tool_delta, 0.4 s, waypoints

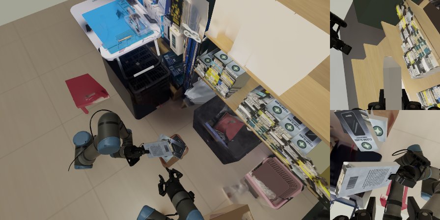R -3 984 130, -38 65 66, -69 28 -67, 46. L -101 1124 281, 84 -53 -10, 46 60 65, 21. Camera 1462, 0 90 45, 100 0 0

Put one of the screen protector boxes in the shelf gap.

R485500512493496510501 L489485490518510514479
